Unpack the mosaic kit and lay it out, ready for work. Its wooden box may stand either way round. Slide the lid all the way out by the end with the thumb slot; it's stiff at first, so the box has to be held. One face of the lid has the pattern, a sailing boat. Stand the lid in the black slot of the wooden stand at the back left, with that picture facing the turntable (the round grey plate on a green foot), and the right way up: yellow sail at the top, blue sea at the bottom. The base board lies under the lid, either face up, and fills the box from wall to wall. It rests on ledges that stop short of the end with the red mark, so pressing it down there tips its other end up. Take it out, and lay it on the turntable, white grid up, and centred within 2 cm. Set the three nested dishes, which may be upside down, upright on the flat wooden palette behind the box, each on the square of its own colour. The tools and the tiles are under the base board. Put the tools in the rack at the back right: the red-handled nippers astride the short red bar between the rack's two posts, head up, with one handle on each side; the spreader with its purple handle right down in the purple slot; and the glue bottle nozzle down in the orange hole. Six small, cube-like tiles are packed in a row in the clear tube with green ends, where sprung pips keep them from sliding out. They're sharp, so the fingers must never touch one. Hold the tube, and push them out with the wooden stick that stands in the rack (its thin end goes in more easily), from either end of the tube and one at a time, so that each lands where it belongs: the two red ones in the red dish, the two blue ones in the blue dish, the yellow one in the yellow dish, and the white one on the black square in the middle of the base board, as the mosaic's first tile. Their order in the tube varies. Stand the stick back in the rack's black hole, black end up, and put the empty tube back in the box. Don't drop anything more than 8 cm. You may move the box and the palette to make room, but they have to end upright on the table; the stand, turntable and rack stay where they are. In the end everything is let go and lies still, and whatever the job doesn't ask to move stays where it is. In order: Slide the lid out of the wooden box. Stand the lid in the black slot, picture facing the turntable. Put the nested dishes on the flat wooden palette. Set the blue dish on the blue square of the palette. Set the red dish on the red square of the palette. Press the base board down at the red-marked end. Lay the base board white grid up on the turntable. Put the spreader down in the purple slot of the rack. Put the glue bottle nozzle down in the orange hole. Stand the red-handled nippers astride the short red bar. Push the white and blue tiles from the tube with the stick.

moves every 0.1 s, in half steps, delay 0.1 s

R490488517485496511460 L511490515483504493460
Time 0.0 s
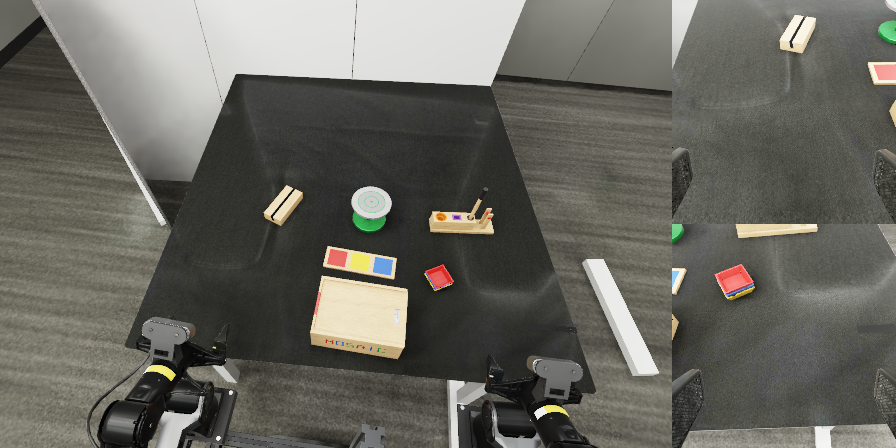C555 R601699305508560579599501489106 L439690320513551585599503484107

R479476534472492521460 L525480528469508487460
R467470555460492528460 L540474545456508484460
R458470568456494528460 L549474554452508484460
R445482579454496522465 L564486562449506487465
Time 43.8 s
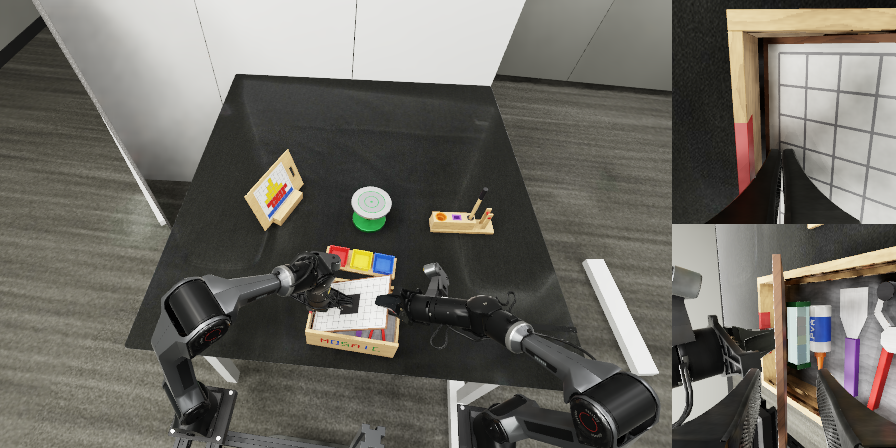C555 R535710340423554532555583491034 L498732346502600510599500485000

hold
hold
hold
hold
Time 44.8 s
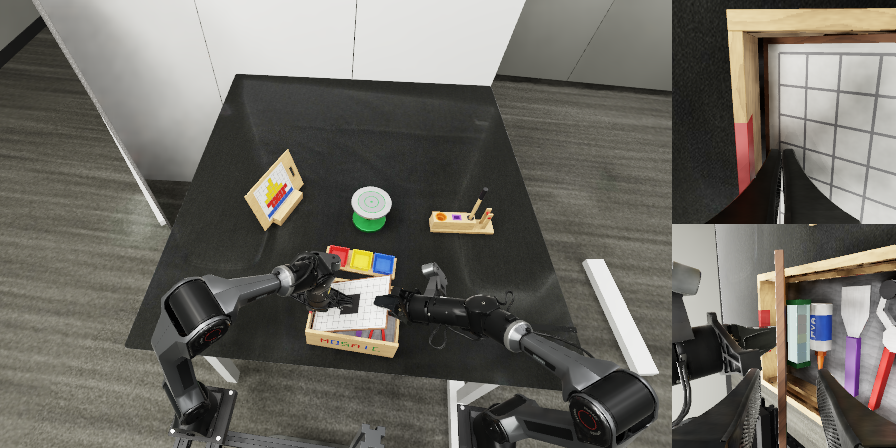C555 R534710340422554532555583492019 L498732346502600510599500485000

R502500498500500500481
R500502496
R502504498
R502504498
R502502498
R502502498
R502504498 L500468500
L500436498
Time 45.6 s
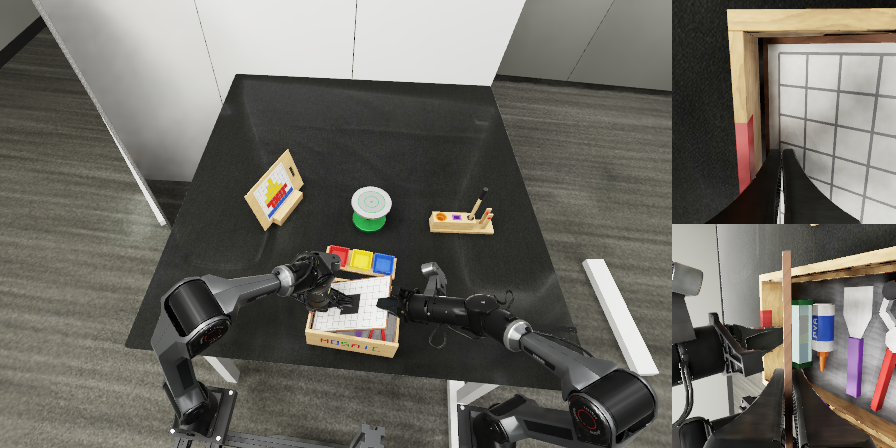C555 R534710340422554532555583492004 L498732346501600510599500485000

L473412514507508493500
L447402533517518484500
R508486497 L411410542526528480500
R512470497 L388422544534534481500
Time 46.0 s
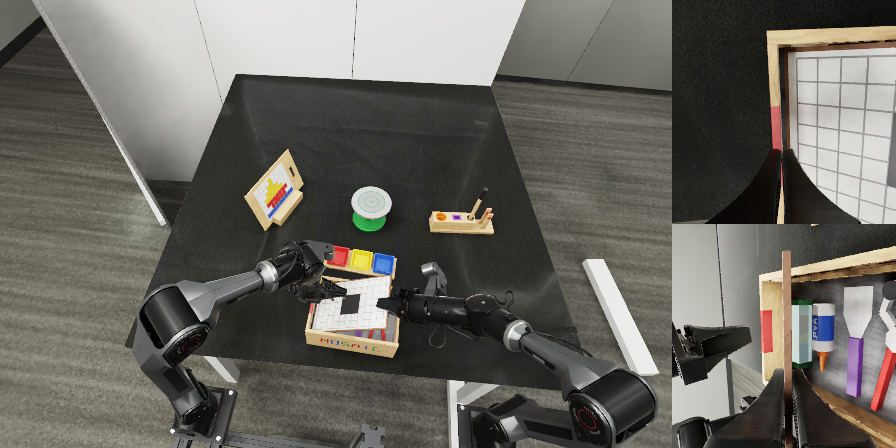C555 R534710340422554532554583492004 L492719349506599514598497480000

R514448497 L389436538541536484500
R512430501 L396442532545534490500
R506410501 L418454522542528494500
R502396502 L435462514538522499500
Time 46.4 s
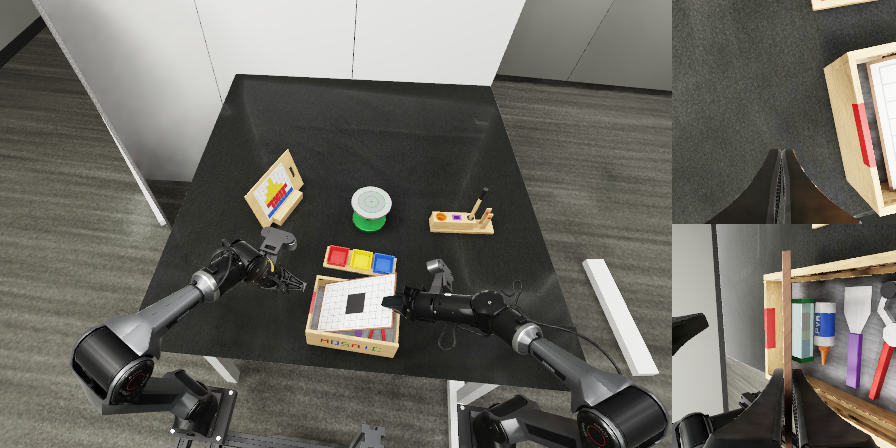C555 R536704339423556531557582493004 L473709353517594531593495463000

R516412527510496501497 L465476511524514498500
R533432553522490496497 L487484509514508499500
R539450593526488500497 L499488508508504497500
R535462619527488506497 L501490508506502497500
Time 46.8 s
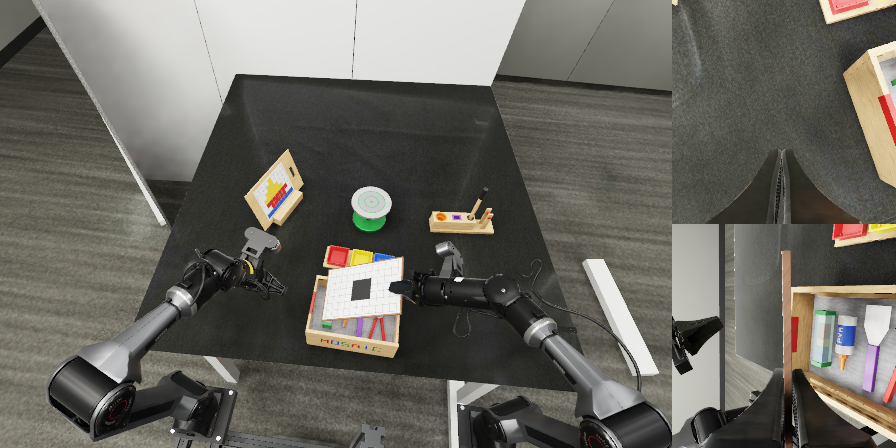C555 R541692346423555532559581503004 L467706354520590539589500455000

R526470636521494514497 L501492508506500497500
R521470643516498521497 L503492508506500497500
R517476645508502525497 L503492506
R517482643505504528497 L500494504
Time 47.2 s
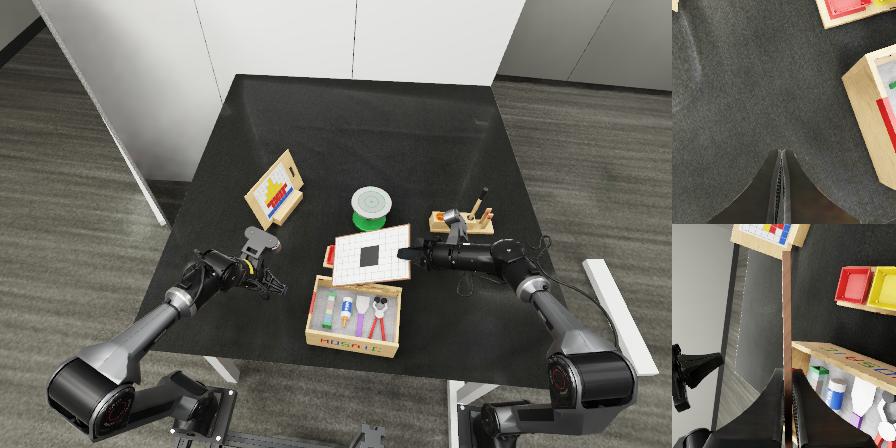C555 R545691366419549534555583511004 L467706355521589541589500455000

R517494641501506530497
R517502641499508530497
R517514637495510533497
R516524633495510535497
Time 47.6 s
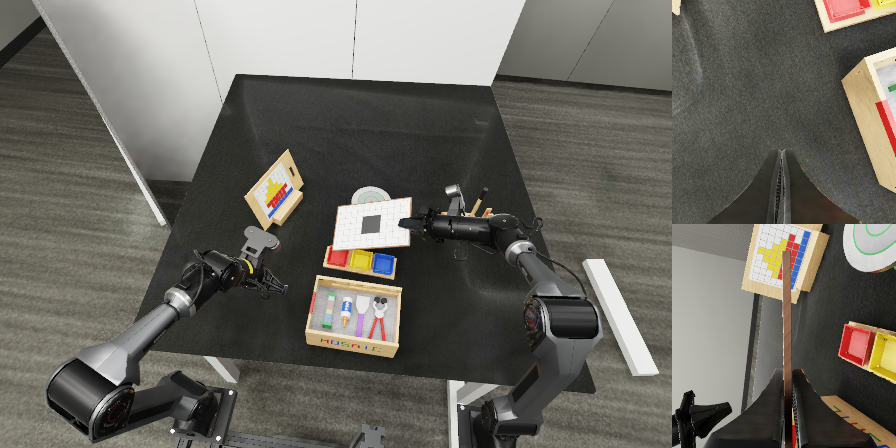C555 R548695390415538536544590508004 L467705355521589541589500455000

R516536627493510535497
R515544621491510535497
R513544603491510533497
R510542587489510533497
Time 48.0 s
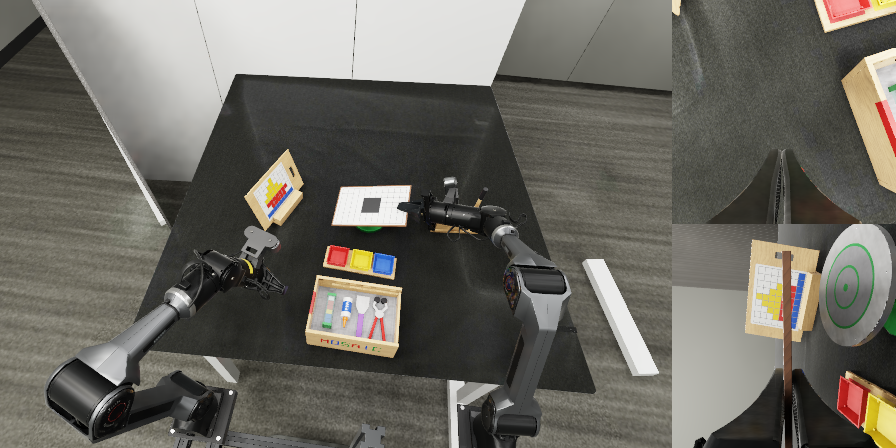C555 R551709413412526540528596499004 L467705355521589541589500455000

R508528566491506529497
R505516550492504525497
R503494530498502518497
R501478516499502514497
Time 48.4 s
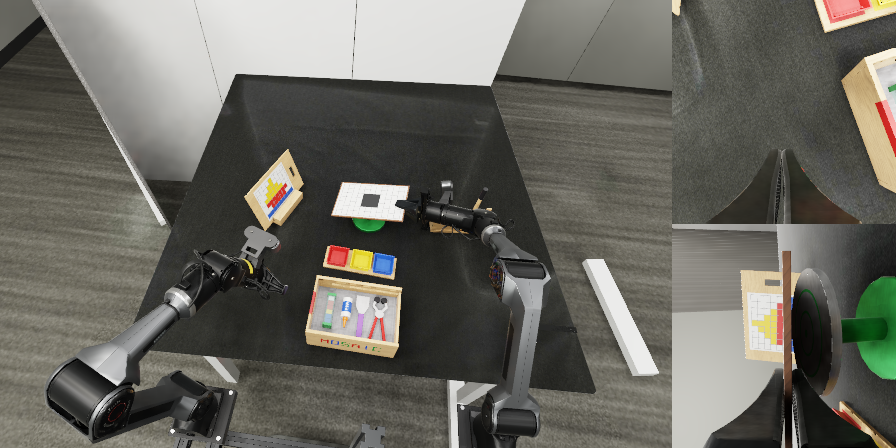C555 R552719421411520542519598493004 L467705355521589541589500455000

R501468508501502510497
R503466506503500508497
R501468506503500508497
R501468506501500508497
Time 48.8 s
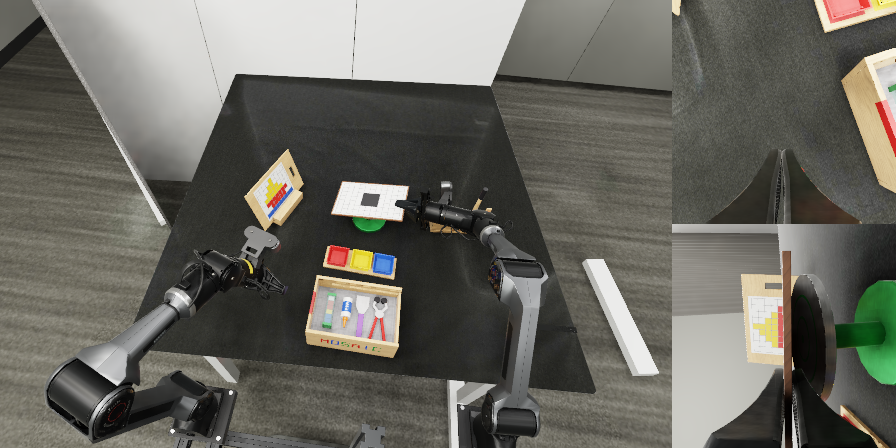C555 R552718422411519542518598493004 L467705355521589541589500455000

R503472506501500508497
R502480504
R502488502
hold
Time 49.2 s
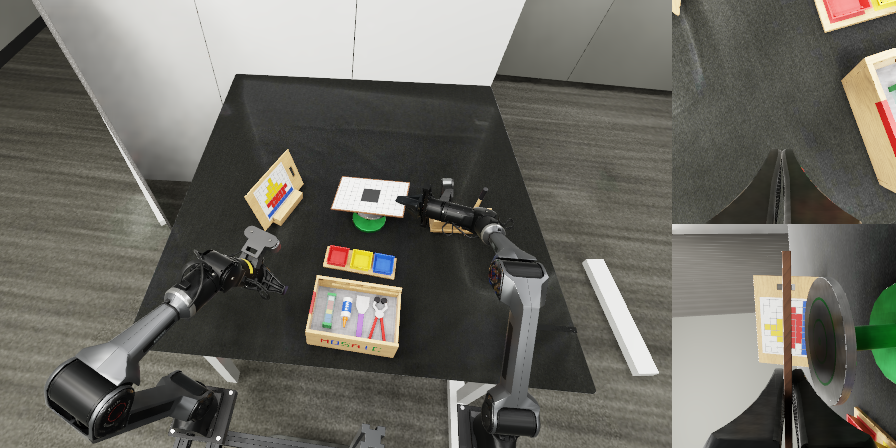C555 R552715422411516542514599493004 L467705355521589541589500455000

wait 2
R502510500
R506520501
R506524501
R504528502
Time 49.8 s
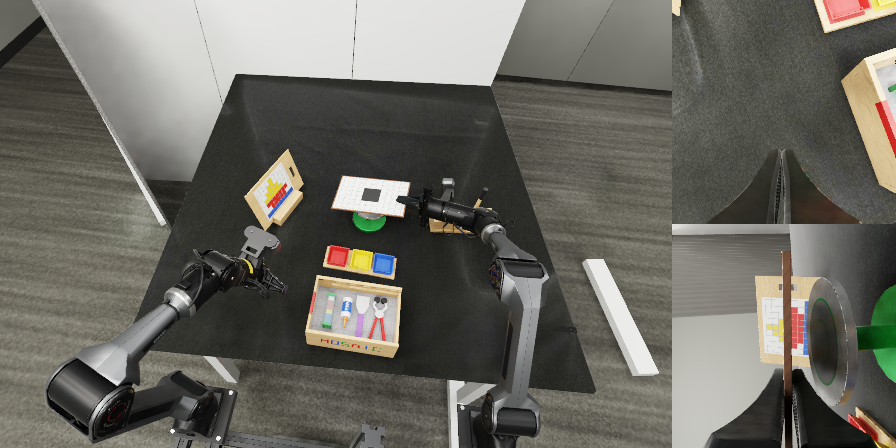C555 R552716422411516542514599493004 L467705355521588542589500455000

R502528502
R500526500
R500520500
R500514500
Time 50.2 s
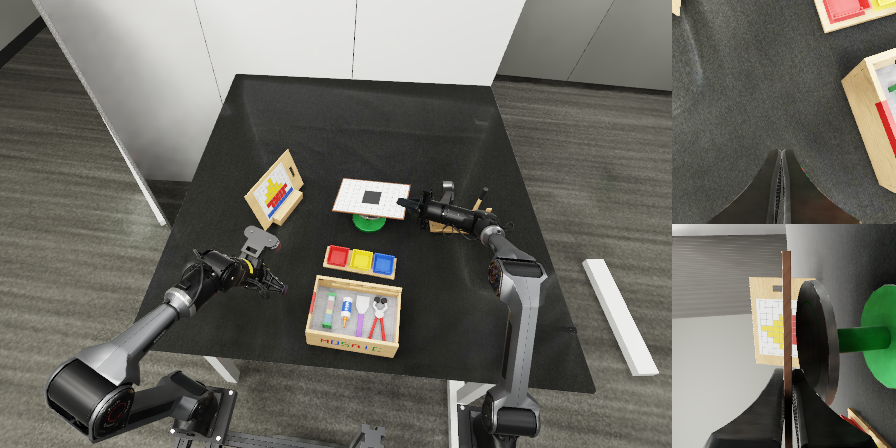C555 R553719423411516542514599493004 L467705355521588542589500455000

R500510500
R500510500
R500510500
R500508500
R500506500
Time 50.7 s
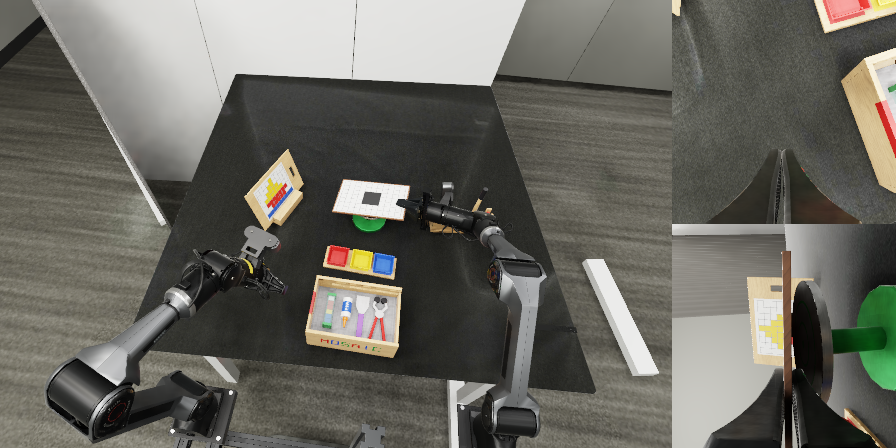C555 R553720423411516542514599493004 L467705355521588542589500455000

hold
hold
hold
hold
R500500500500500500540
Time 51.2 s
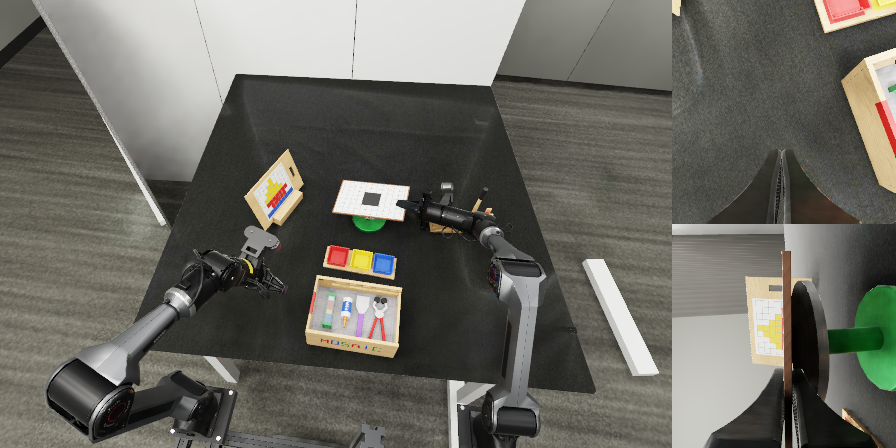C555 R553720423411516542514599493004 L467705355521588542589500455000

R500500500500500500540
R500500500500500500540
R500502500500500500537
R502502500500500498523
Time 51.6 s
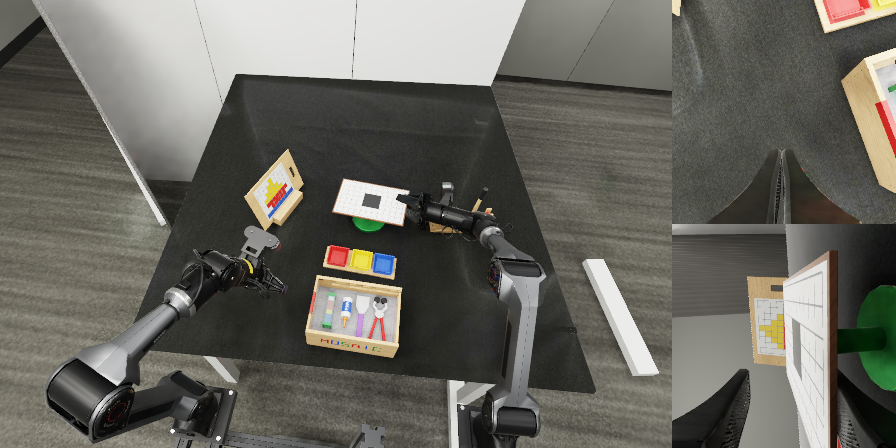C555 R553720423411515542514599493062 L467705355521588542589500455000

R502502500500500498509
hold
hold
hold
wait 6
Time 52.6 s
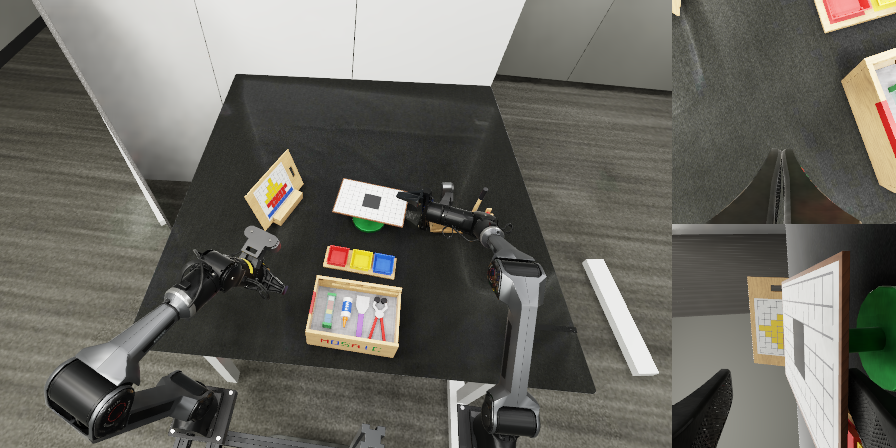C555 R553720423411515542514599493070 L467705355521588542589500455000

R521498490
R542494478
R549484465500498496500
R544474456501494490500
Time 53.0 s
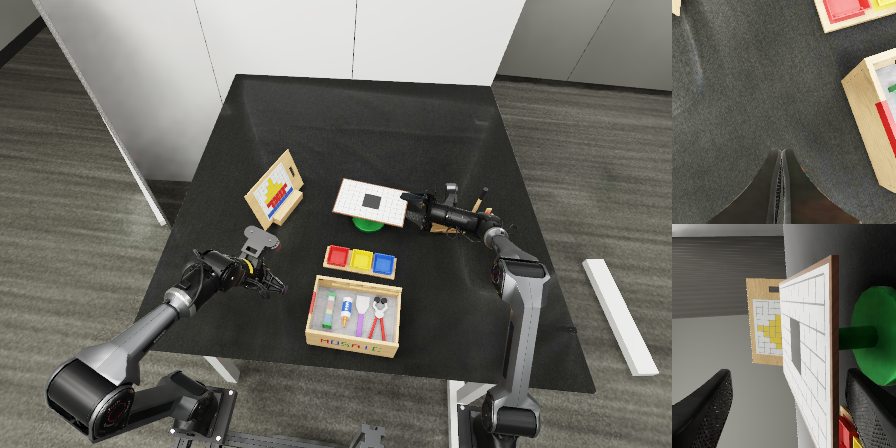C555 R557720421411516543515599493070 L467705355521588542589500455000

R504450433503484470500
R470430414506478451500
R454422394506476435500
R451424382507476427500
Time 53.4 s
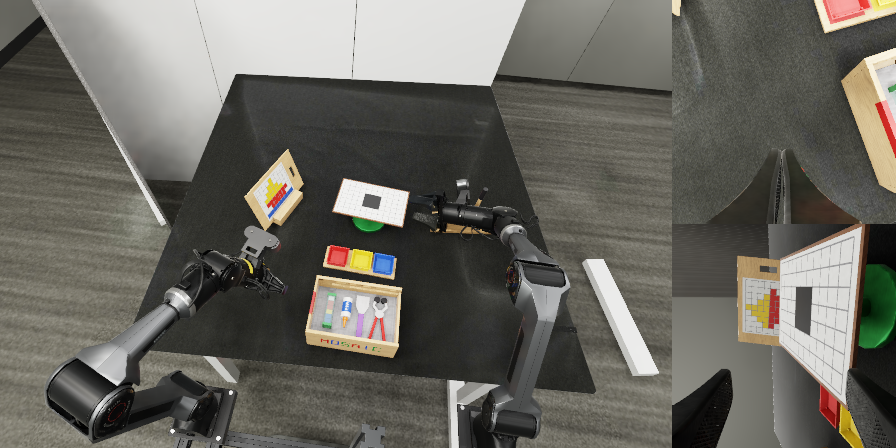C555 R559708409414536535538593499070 L467705355521588542589500455000

R458440373505482425500
R466452369505488423500
R464474367497494426500
R460490365492498430500
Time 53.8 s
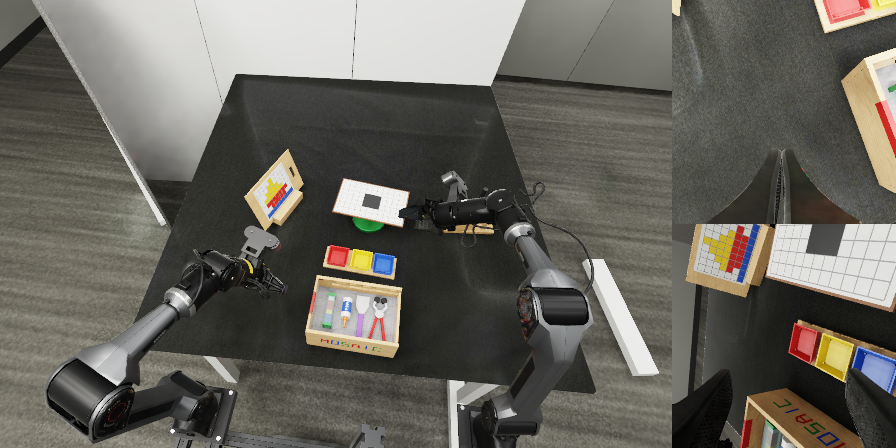C555 R551696387433568528573568510070 L467705355521588542589500455000

R446524374478502440500
R437550383469506449500
R430576394462508455500
R428588396456510460500
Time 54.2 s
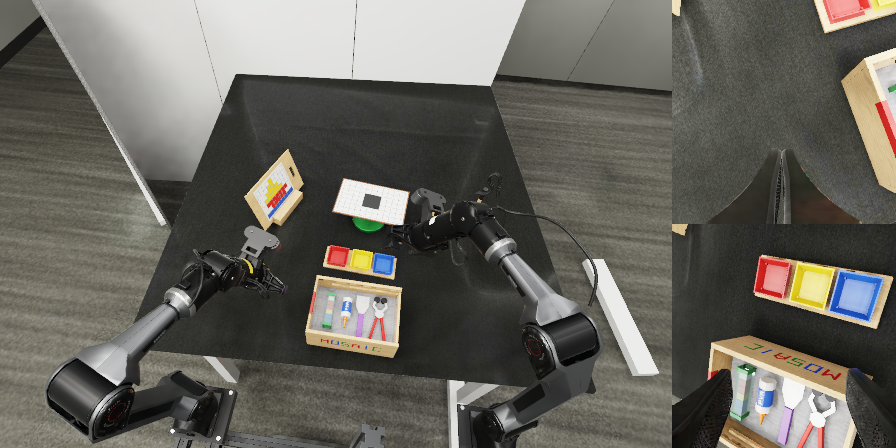C555 R541699367458589518590542504070 L467705355521588542589500455000

R431598400454512460500
R433602402454512458500
R444592411462512461500
R452582416468510463500
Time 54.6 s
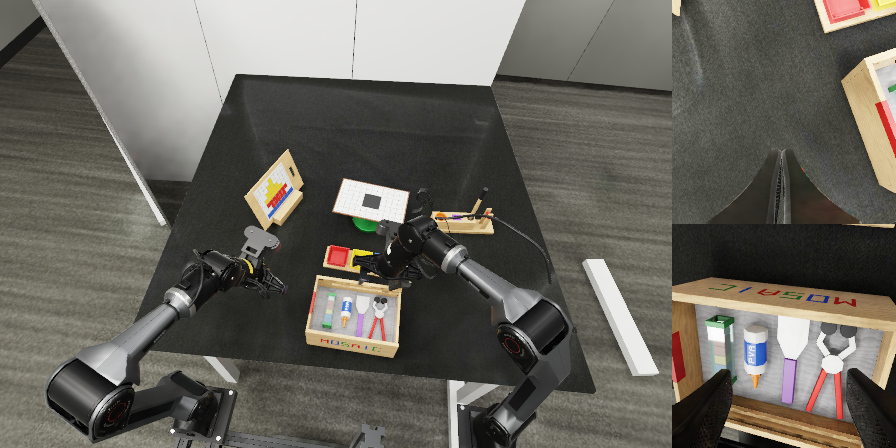C555 R529715350479598495598520491070 L467705355521588542589500455000

R466564433477510468500
R475550446482508474500
R489530469490506483500
R497516484495504490500
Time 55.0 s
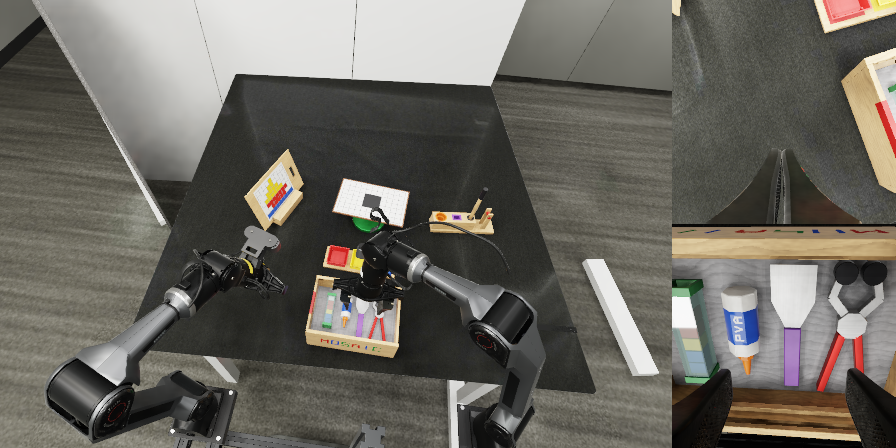C555 R525722341492599486599506487070 L467705355521588542589500455000

R499510494
R500508496
R498508496
R498508496
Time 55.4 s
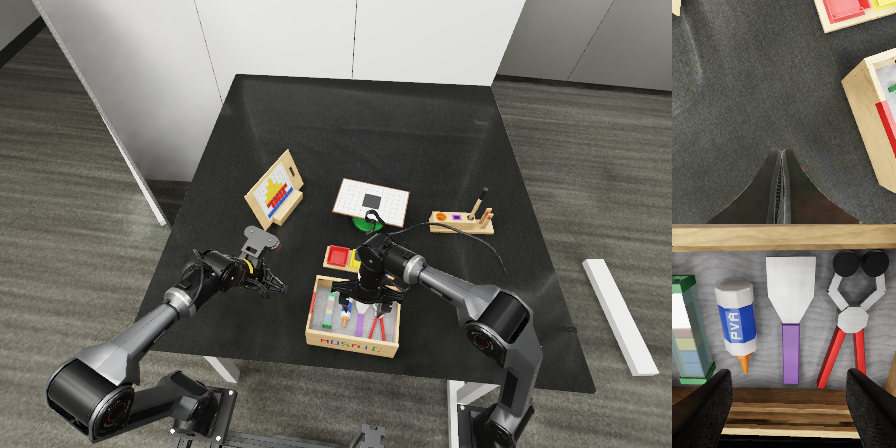C555 R524723341494599485599504486070 L467705355521588542589500455000

R500506496
R500504496
hold
hold
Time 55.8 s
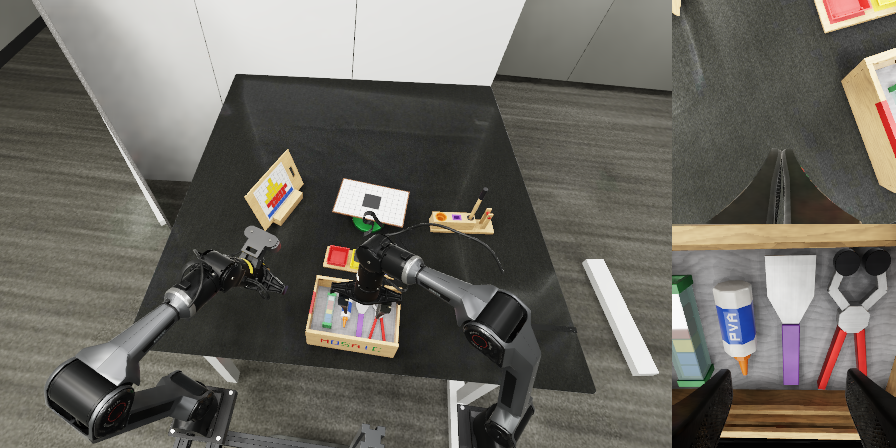C555 R524724340495599485599503485070 L467705355521588542589500455000

hold
hold
R500500500500500500460
R502500500500500500460
R500500500500498500472
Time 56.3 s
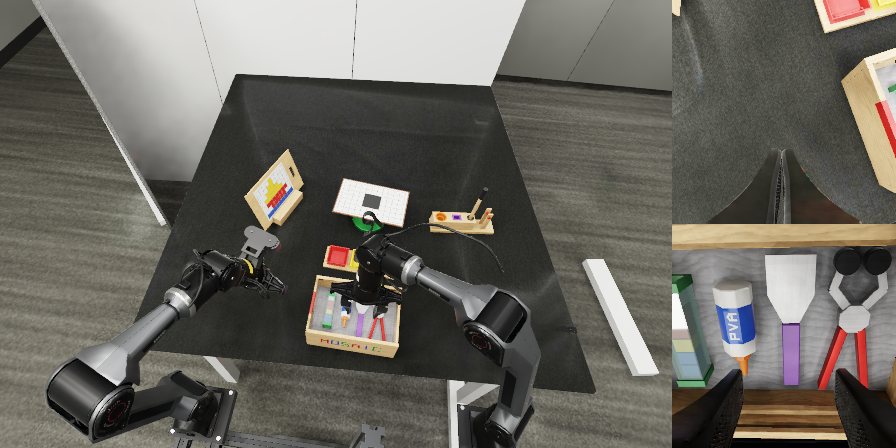C555 R524724340495599485599503485047 L467705355521588542589500455000

R500500500500500500491
hold
hold
hold
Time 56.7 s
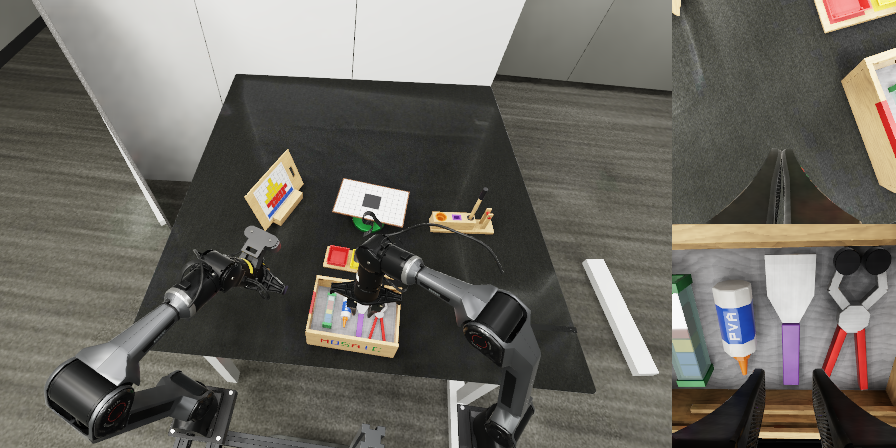C555 R524724340495599485599503485029 L467705355521588542589500455000

hold
R502520500498498498500
R502540500495498494500
R502554500496500496500
R502562502
R500554504
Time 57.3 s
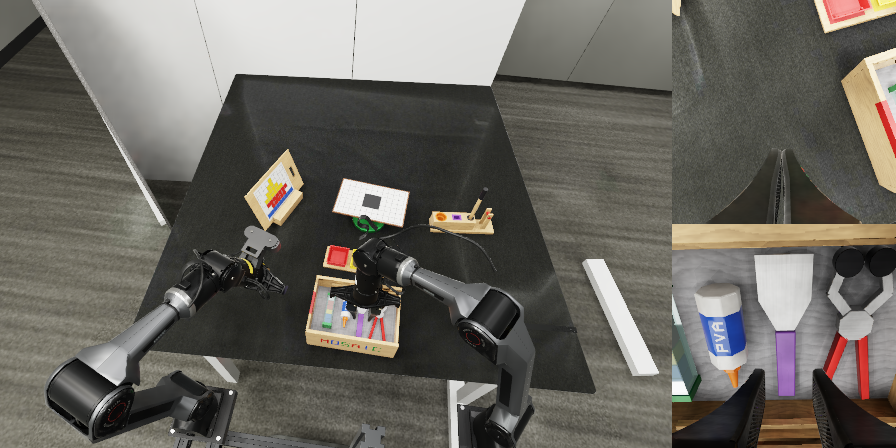C555 R525730339498598482599499486029 L467705355521588542589500455000

R499544506
R499526506
R501514506
R500506504
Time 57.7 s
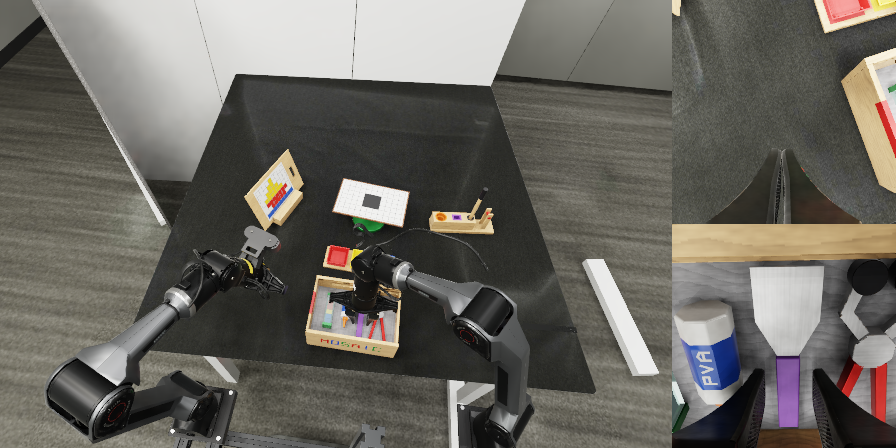C555 R524736339498598483599500486029 L467705355521588542589500455000

R500504504
R500504504
R500504504
R500504504
hold
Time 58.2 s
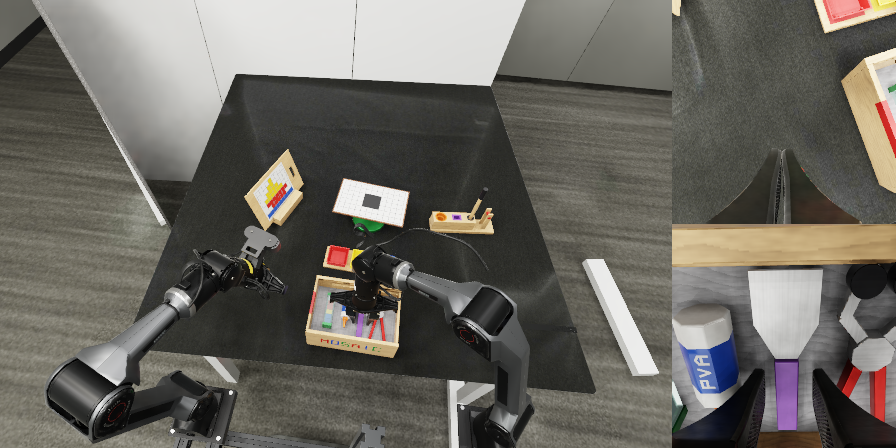C555 R525736340498598483599500486029 L467705355521588542589500455000

hold
hold
hold
hold
R500500498500500498471
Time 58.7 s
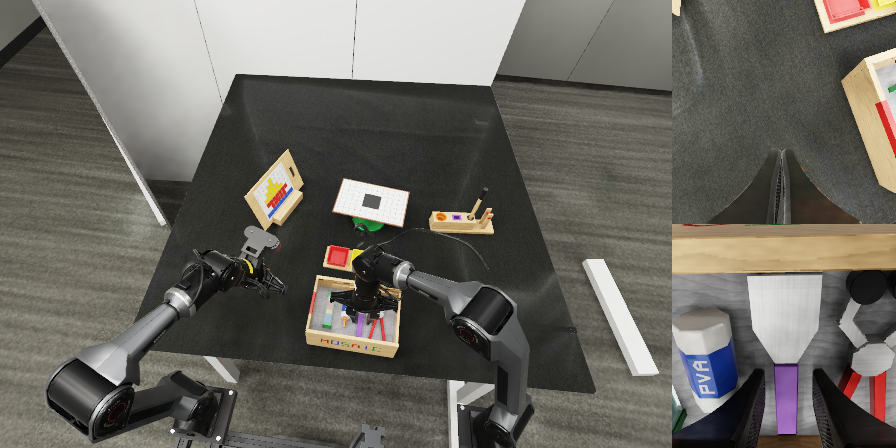C555 R525736340498598483599500486029 L467705355521588542589500455000

R500500498500500498471
R500500500500500498486
R500500500500500500487
R500500500500500500487
R500500500500500500487
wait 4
R500490496512500497490
R499482492522500496490
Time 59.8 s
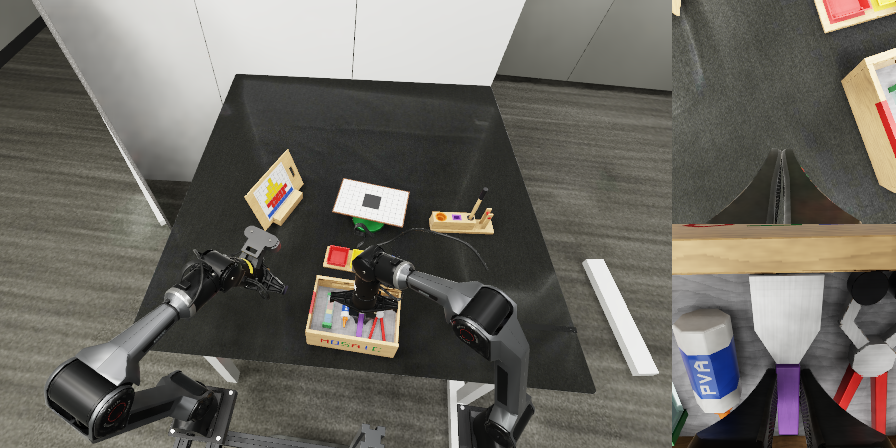C555 R525737340498599483599500486014 L467705355521588542589500455000

R499474492542500494490
R500466496556500493490
R499446512560500495490
R500430526556500495490
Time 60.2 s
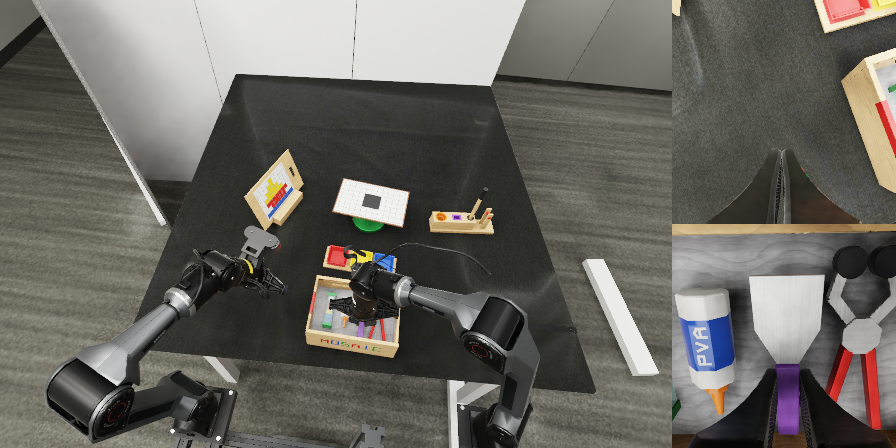C555 R525734338503600504599498486013 L467705355521588542589500455000

R501406530544500500490
R502390524534500503490
R505408556530488523490
R506430592532476543490
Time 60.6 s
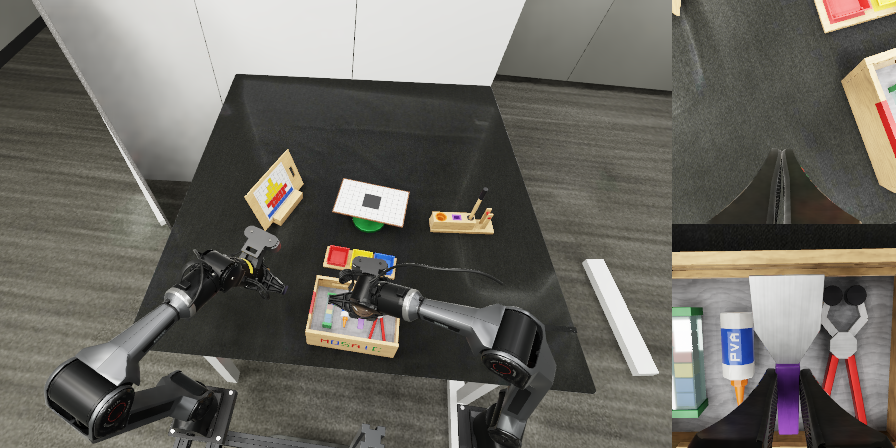C555 R525721342502596526599501486014 L467705355521588542589500455000

R514450627543470552490
R521460645551470554490
R533460644558476545490
R543458641564482536490
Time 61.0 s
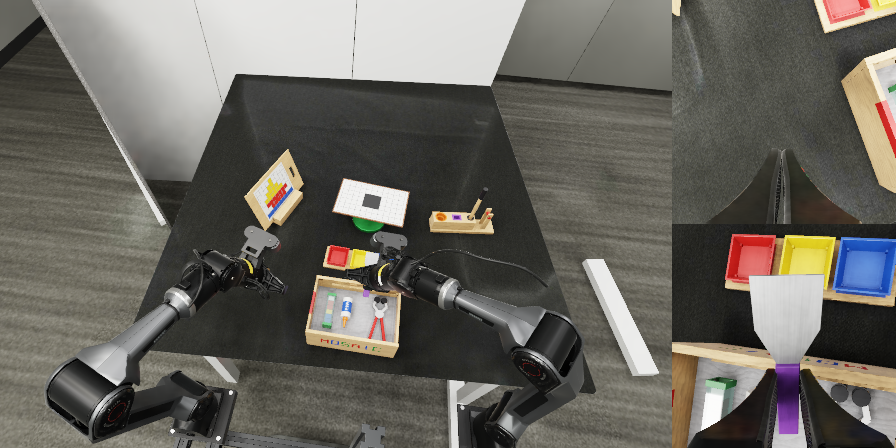C555 R530715365471583547595531504014 L467705355521588542589500455000

R560458633564490524490
R574458628566496516490
R589464618563502506490
R598476610560506499490
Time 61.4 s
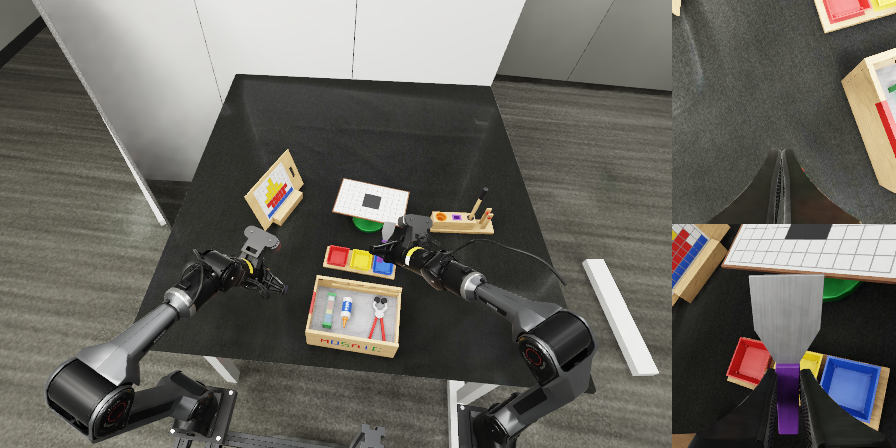C555 R543712387461560570591537518014 L467705355521588542589500455000

R611486598555512491490
R619492590553518489490
R627496577549520484490
R633500568546522480490
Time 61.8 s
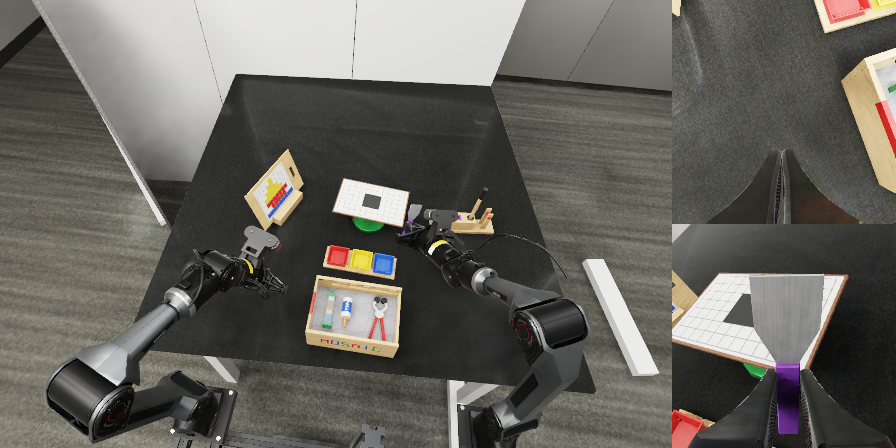C555 R562714402471542586594527519014 L467705355521588542589500455000

R638506556542524476490
R641508545540526474490
R629512532534526473490
R620512521530524475490
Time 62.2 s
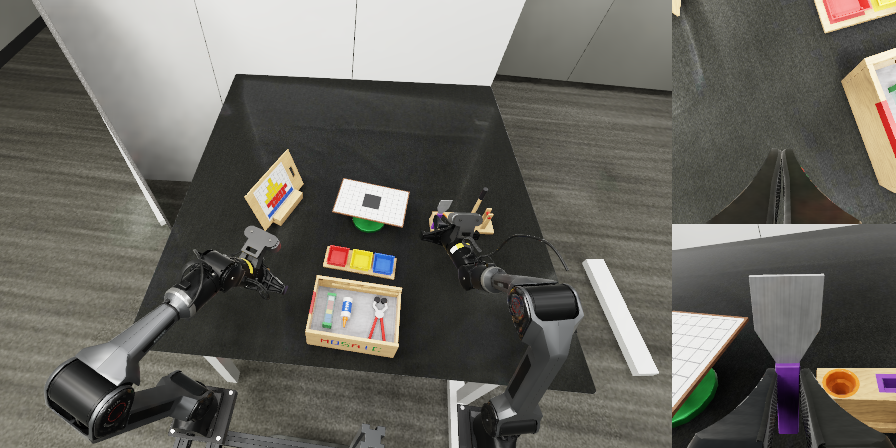C555 R585719410488527595599512509014 L467705355521588542589500455000

R593506512522520478490
R575502505518516482490
R543492504513510489490
R518486502509504493490
